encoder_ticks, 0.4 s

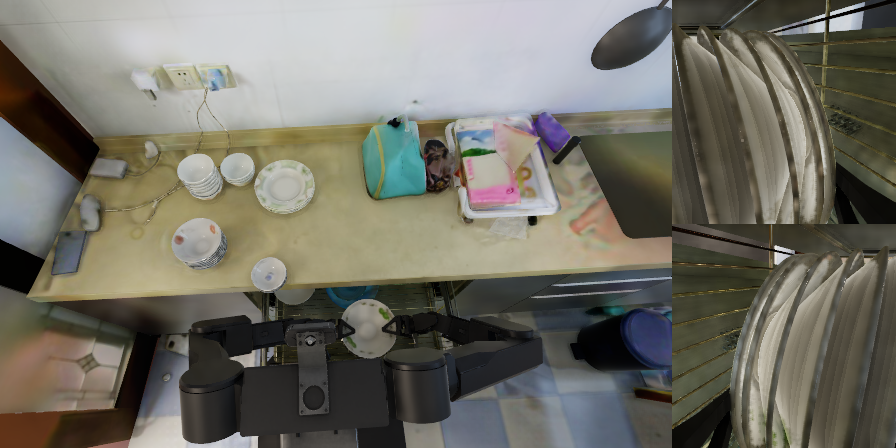R joints -19 58 84 -76 69 -35 -31, 194 -237 -241, -3 86 -52, -3 52 86, 66. L joints 28 -23 -93 85 -68 -4 13, 197 -85 -247, -6 -86 -51, 4 50 -86, 68. Camera -11 -49 1021, 46 -2 -89, -7 -100 -1
1827,2706,2999,1179,2829,1645,1698,66,2362,1790,990,3016,1272,2007,2195,68

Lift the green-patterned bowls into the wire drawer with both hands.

1835,2703,3004,1178,2828,1646,1700,79,2360,1793,986,3011,1270,2014,2192,81
